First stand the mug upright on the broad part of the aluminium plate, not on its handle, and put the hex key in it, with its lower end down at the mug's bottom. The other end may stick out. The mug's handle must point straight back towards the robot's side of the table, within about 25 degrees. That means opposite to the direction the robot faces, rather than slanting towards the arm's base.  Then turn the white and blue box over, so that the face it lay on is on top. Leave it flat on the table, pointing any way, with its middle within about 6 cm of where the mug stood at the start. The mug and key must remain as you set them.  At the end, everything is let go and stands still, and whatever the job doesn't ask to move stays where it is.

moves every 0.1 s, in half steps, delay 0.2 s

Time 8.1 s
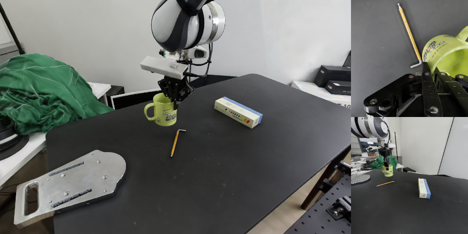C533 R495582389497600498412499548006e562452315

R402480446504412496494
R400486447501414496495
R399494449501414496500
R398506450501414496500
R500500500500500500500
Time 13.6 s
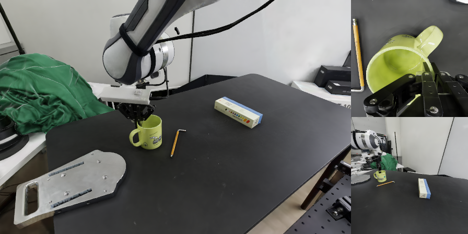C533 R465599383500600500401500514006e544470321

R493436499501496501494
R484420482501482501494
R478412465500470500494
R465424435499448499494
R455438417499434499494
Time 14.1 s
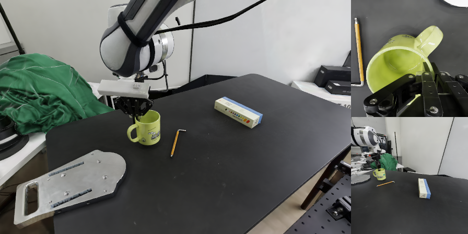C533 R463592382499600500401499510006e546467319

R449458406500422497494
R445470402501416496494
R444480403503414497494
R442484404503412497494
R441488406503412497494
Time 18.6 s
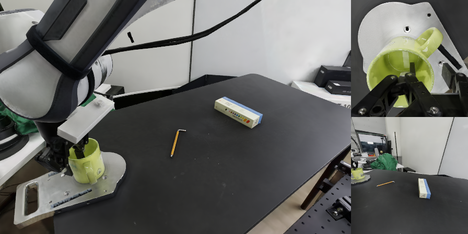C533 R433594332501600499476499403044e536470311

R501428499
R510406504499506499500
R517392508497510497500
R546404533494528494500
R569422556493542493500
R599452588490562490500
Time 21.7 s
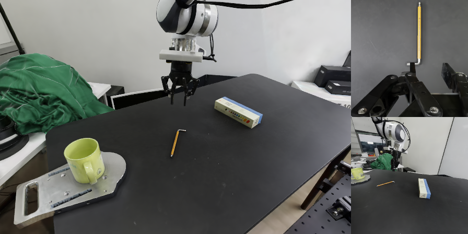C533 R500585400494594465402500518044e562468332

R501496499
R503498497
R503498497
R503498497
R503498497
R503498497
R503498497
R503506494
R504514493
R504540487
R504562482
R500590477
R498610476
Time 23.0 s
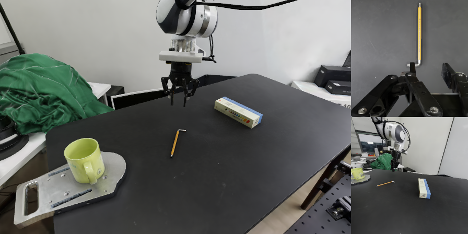C533 R500587399494593464402501518044e561469333

R495612473
R494606475
R493588479506498503500
R494572483506498503500
R494554489506498503500
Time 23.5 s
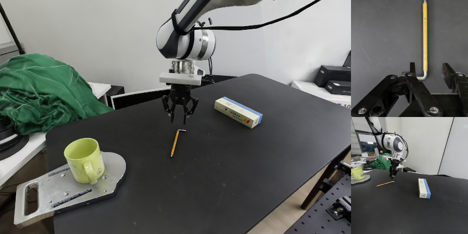C533 R501604393494593464402501519044e559473335

R496542493506498503500
R496530496
R496522499
R497516500
R497512503
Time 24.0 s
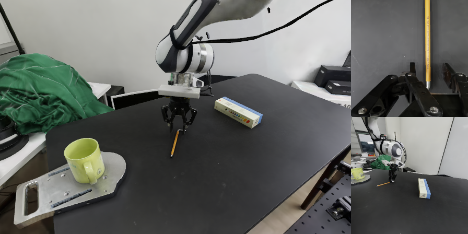C533 R500612391494593464402501519044e558476336

R497512503
R497512503
R499512501
R499510501
R501508501
R501504501
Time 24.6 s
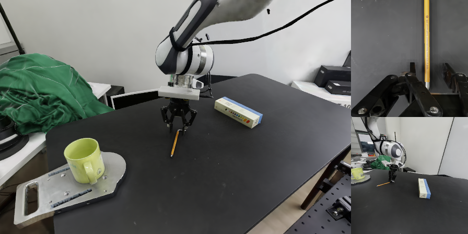C533 R500613391493594465402500519044e558477336

hold
hold
hold
R503498503
hold
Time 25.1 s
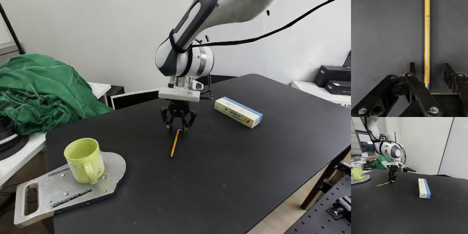C533 R499614391493594466402499518044e557477336

hold
hold
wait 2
R500498500500500500460
R500498500500500500460
R500498500500500500460
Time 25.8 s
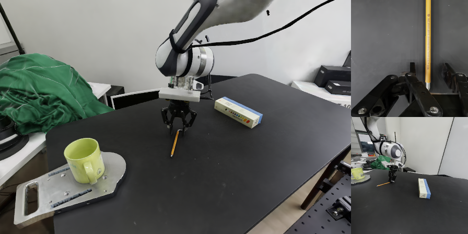C533 R500614391493594466402500518042e557477336

R500498500500500500469
R499498499500500500479
R499498499500500500489
R499498499499500499493
R501498499499500499493
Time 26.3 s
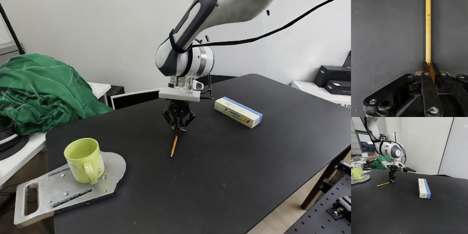C533 R500614391493594466402500518007e557476336

R501488499499500499493
R503478500
R499448499500498500493
R497418497
R484390482507484499493
R470370468513470498493
R450368443525450497493
R435374423534434497493
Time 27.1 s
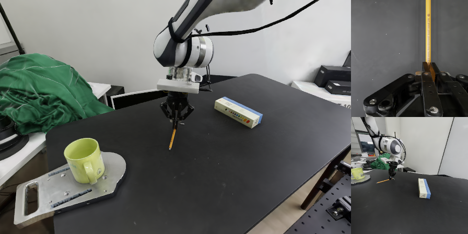C533 R497604392493595468401498515007e558472333

R425384410541422501493
R418394409545418505493
R421402412545416511493
R424408417544414515493
R426414422541414521493
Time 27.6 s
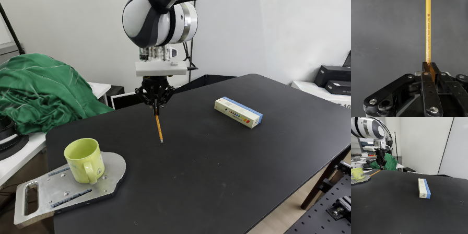C533 R479582380500599489404497473007e556457317

R426416424540414525493
R424422426537414528493
R423424425536414532493
R419432423533414535493
R416436423527414538493
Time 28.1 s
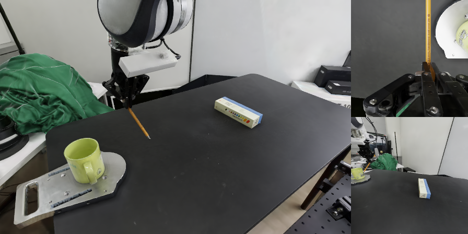C533 R460567366483598510432496427007e559448305

R414446422522414541493
R413452426517414542493
R409462430512414545493
R402470432508414547493
R398478442502422547493
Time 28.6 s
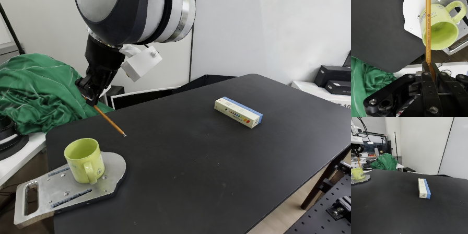C533 R443556351455589506481496402007e563446304

R392478450498428548493
R403474470493446541493
R418472484492460537493
R439472499493478527493
R459472505496486518493
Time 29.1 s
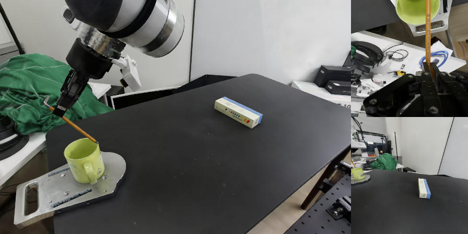C533 R429556337439576480529499404007e567454321

R472470509497494511493
R479468510500496508493
R483468512500496506493
R486470511500498506493
R489478511
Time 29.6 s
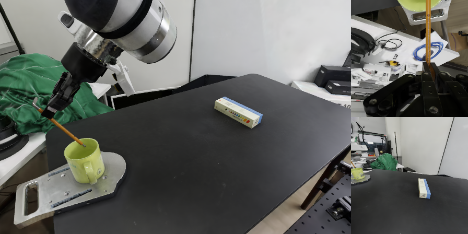C533 R425555337436572476534499406007e567460328

R494488509
R497498503
hold
hold
hold
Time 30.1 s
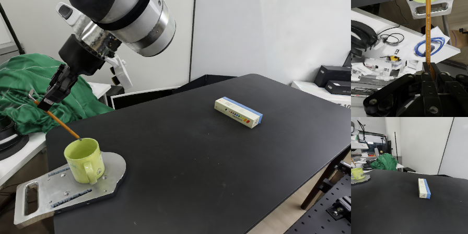C533 R424552338434571475535499406007e568461329

hold
hold
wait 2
R503506503
R504514501
R507538504
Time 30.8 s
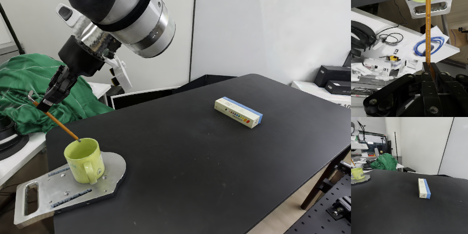C533 R424553338434571475535498406007e568462330

R511562506
R516590507
R518608510
R517612508
R516610507506498503493
R511594506506498503493
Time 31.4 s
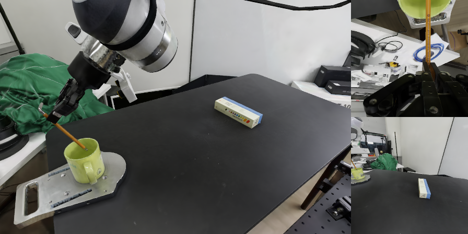C533 R426563339435571474534496406007e567466333

R510580504506498503493
R506556503506498503493
R504540504509500503493
R500524506509500503493
R500516506509500503493
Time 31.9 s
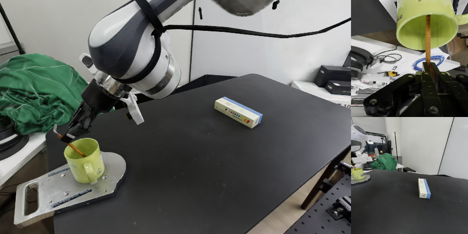C533 R428577339435571473534496406007e566474339

R501514504507498501493
R501512504507498501493
R501512504507498501493
R501512504507498501493
R503512503506500500528
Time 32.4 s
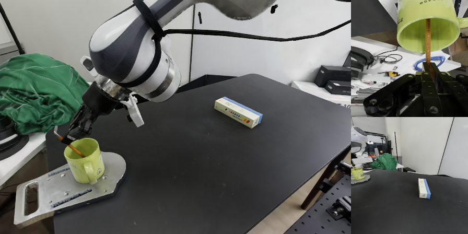C533 R428578339434571473534496406007e566475339

R501512501504500499528
R503508500503500500527
R503504500500500500518
R503500500500500500509
hold
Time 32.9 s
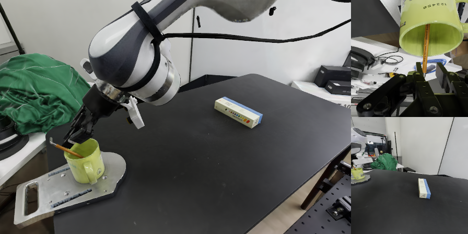C533 R428580340434571475535499406030e565476339

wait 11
R503490500
R507482501
R520460505
R533440510
R562428519503504489500
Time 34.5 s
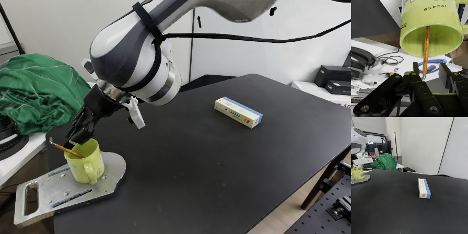C533 R429579340434571475535499406035e566475339

R589424526505508477500
R626440537509518459500
R655454545513526443500
R679470552516534432500
R694478564519540426500
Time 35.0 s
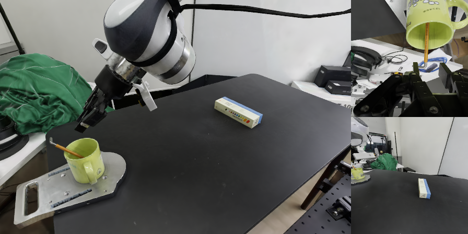C533 R439570346438575478531498405035e573464333

R700480570518544430500
R699478571516546438500
R696484568512546448540
R693494566508544455540
R689502564504544465540
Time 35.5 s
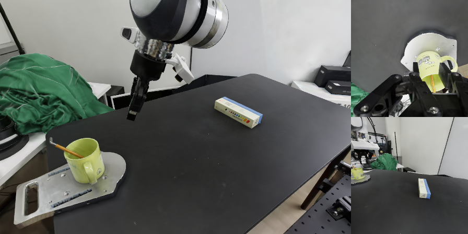C533 R471568357468595494508496400036e574444310

R685508560501542470540
R682514560500542477531
R680516559501542482522
R677520559501542487513
R673524557503542491500
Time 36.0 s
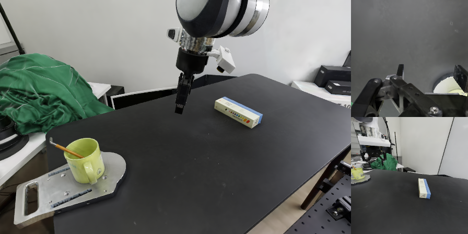C533 R508571372486599501478498402084e580439299

R669528559503540497500
R665532558504540501500
R660536559504540504500
R658538559506538506500
R653546560506536506500
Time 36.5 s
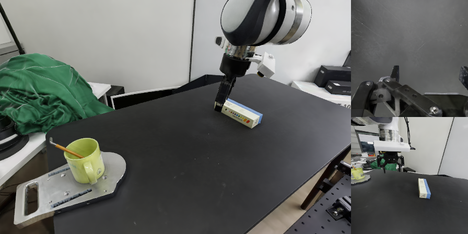C533 R539577383489599504455498411088e585438299

R651554563507534507500
R648564566504534507500
R646570568504534507500
R632570565504532507500
R618566568504528507500
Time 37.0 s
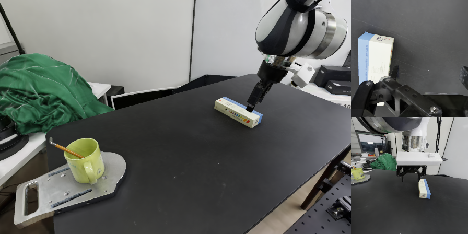C533 R570584393488599511434500425088e591440305

R581552560503520506500
R553542552503514506500
R520526539501508504500
R500516531
R490510524
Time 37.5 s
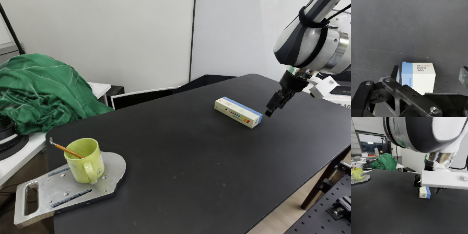C533 R592593400488598515422500437088e599445315

R490506521
R490506518
R489508517
R490508516
R490508510
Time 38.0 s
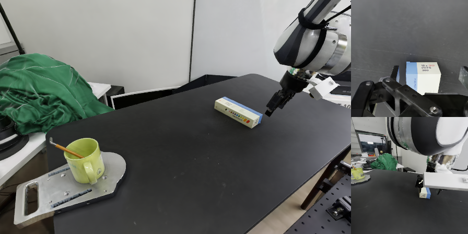C533 R592594402488598515422500438088e600446316

R494506506
hold
hold
R501496499
R503496497
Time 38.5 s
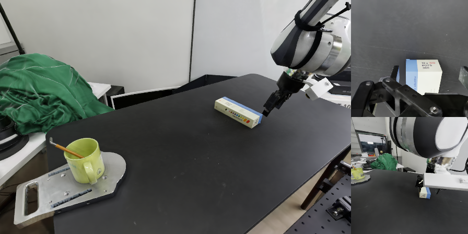C533 R591595403487598515422499437088e600447319

R503496497
R503496497
R503496497
R503496497
R503496497
R500496497
R500510500
R501524501
R501552507500498500500
R500578511
R495590517
R489594526
R479574538
R472554548
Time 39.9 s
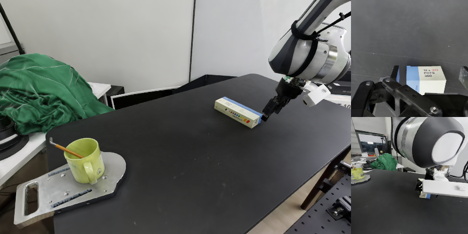C533 R591602403487598515421499438088e601451323

R465536556
R464526554
R472522543
R476522533
R480522526
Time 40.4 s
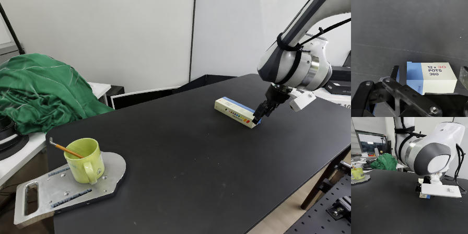C533 R586609410487598516422500437088e600457331

R482522521
R483520520
R485520516
R486520514
R486520514
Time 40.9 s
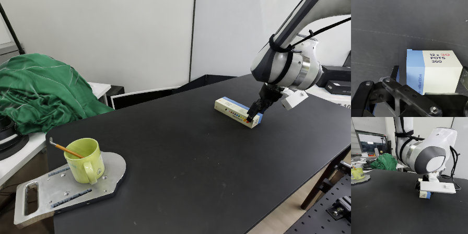C533 R583610415487598517422500437088e597460333

R486520514
R487520510
R492518506
R496518501
R499518501
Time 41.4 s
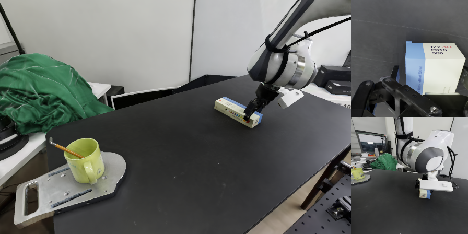C533 R580610417487598517422500437088e596461335

R500516500
R500516500
R499514501
R499512501
R499506501
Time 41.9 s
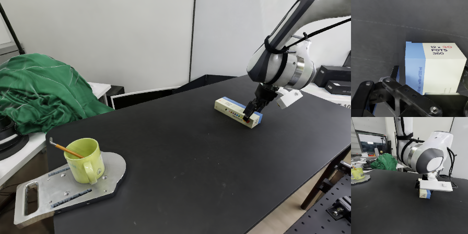C533 R580611417487598516422500437088e596462335

hold
hold
hold
hold
R500498497
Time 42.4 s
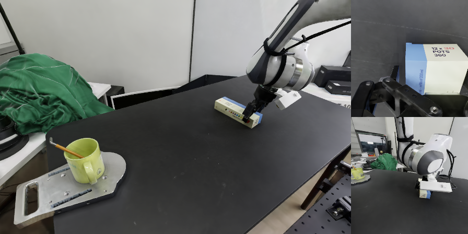C533 R580613418487598515422499437088e596463336

R500498497
R500498497
R500498497
R500498497
R500498497
R500498497500500500460
R501498496500500500460
R501498496500500500460
R501498496500500500460
R501490496500500500460
R500484497500500500460
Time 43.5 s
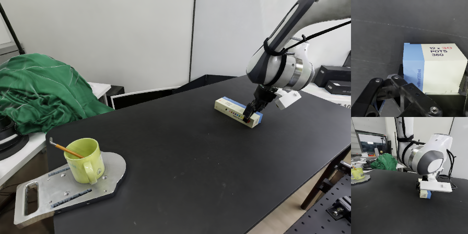C533 R580613418487598515422499437072e596463336

R499460496499498499460
R499438496497496497490
R494412497491488489490
R491392497484480482490
R483382500476470471490
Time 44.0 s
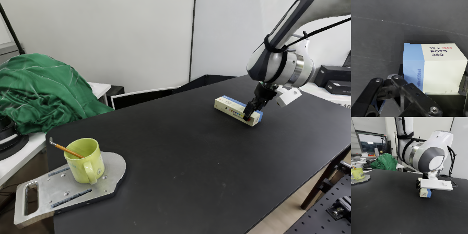C533 R580610418487598514423499436072e595461334

R475378509470462462490
R469384514467456457490
R466394520468454452490
R465408527471452449490
R464418532473450448490
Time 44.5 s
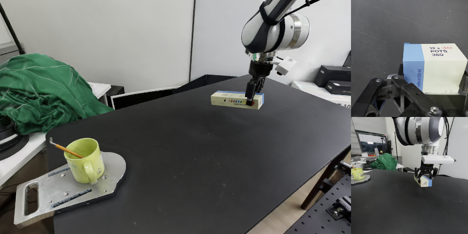C533 R576586416510599493442500418072e585453326

R459430536475450445490
R457442542477450444490
R451458544481450442490
R448466547482448441490
R445478547485448441490
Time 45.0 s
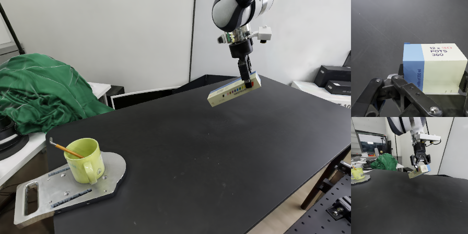C533 R570570418545589486467502406072e575455325

R445484547488446441490
R443492547491446441490
R440498545495448439490
R438506543499448441490
R437514542502448441490
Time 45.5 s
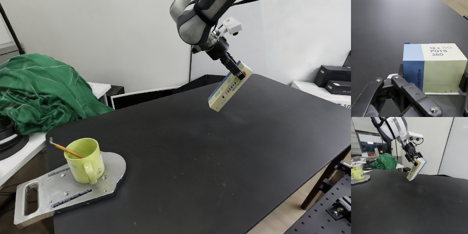C533 R562562423578563502500504400072e560464328

R438524537505452443490
R441530535508456446490
R452538529508466457490
R462542524505474469490
R478546520501484482490
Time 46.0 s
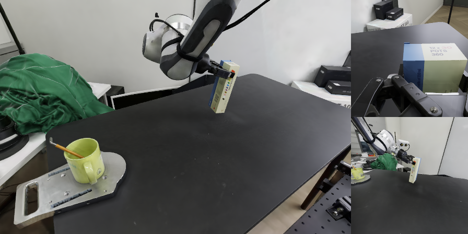C533 R551562428590531531532502405072e547473326

R487546516500492492490
R493544513
R493542510
R490540510
R489538509
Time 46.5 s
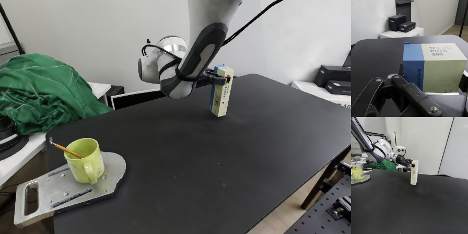C533 R548567430590520540540501409072e542479326

R489534509
R490530507
R490528507
R490526507
R492524506
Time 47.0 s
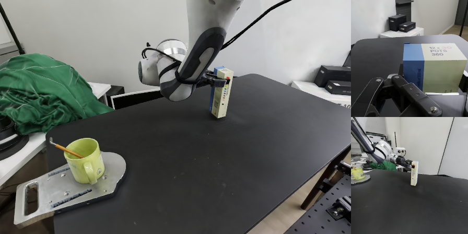C533 R548569430590519540540501409072e541481326

R493520504
R496514504
R499506501
hold
hold
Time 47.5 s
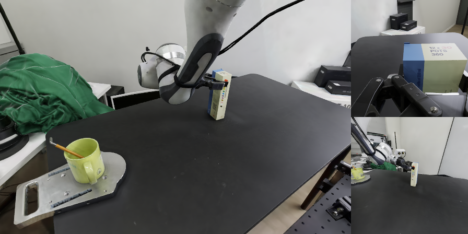C533 R547572431589519541541500409072e540483327

hold
R503500497
R503500497
R501500496
R501498496
R500498497
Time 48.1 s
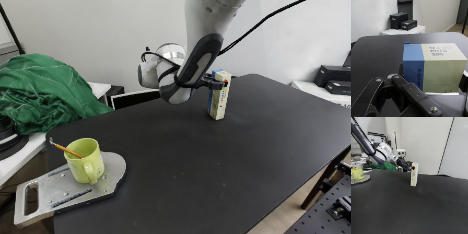C533 R547572431589520541541501409072e541483327

R500498497
R500498497
R501498496500500500516
R500498497500500500516
R500498497500500500516
R500498497500500500510
hold
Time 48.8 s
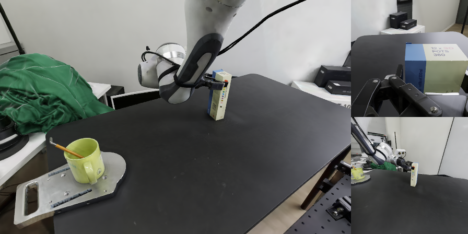C533 R547572431589520540541500409082e541483327

hold
R501500496499500504500
R501500496496500510500
R500500497488500524500
R501500499482500538500
R503496497477500553500
